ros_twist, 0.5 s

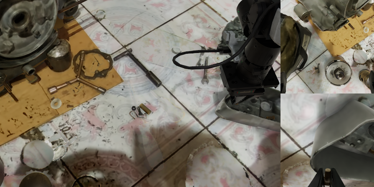R 354 -274 91, -6 0 -100, 9 -100 0, 10. L 275 316 299, 44 -4 -90, -2 -100 3, 98. Camera -9 -5 714, 51 -8 -85, -4 -100 7

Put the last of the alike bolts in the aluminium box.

right_twist: {linear: {x: -0.014, y: -0.141, z: -0.025}, angular: {x: 0.00, y: 0.01, z: -0.22}}
right_gripper: {position: 0.006}
left_twist: {linear: {x: 0.000, y: 0.000, z: 0.000}, angular: {x: 0.00, y: 0.00, z: 0.00}}
left_gripper: {position: 0.098}
